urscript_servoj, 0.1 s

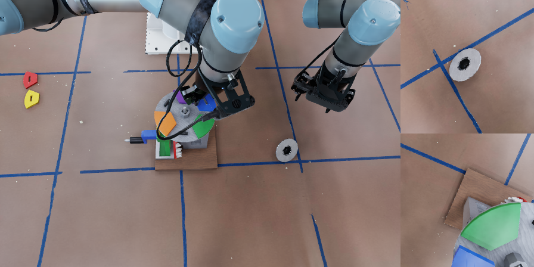R joints 39 -15 70 -119 123 33, 503 55 254, -22 -8 -97, 36 -93 0, 47. L joints -53 -109 -110 -81 -123 -16, 492 376 178, -1 4 -100, -52 -85 -3, 88. Camera 863 -5 804, -43 7 -90, 7 100 4
servoj([0.6862, -0.2617, 1.2212, -2.0836, 2.1470, 0.5676]) # right
rq_move(118) # right
servoj([-0.9174, -1.8962, -1.9234, -1.4154, -2.1535, -0.2752]) # left
rq_move(0) # left

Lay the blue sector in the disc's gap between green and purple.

servoj([0.6823, -0.2658, 1.2232, -2.0760, 2.1388, 0.5725]) # right
rq_move(232) # right
rq_move(1) # left
